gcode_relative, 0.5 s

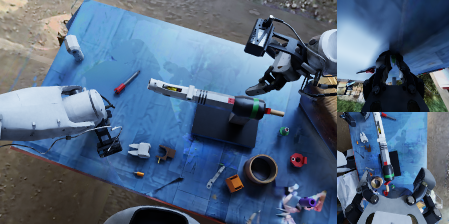R 551 -166 281, 11 57 -82, 97 -24 -4, 120. L 432 248 12, 14 9 -99, -52 85 0, 11. Camera 232 -15 857, 30 5 -95, 17 -98 0

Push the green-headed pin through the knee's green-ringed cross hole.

T1 G91 G1 X0.0 Y0.0 Z0.0 A0.0 B0.0 C0.0 S120.2
T2 G91 G1 X-2.7 Y-43.9 Z47.0 A-3.6 B-2.0 C-4.4 S0.0
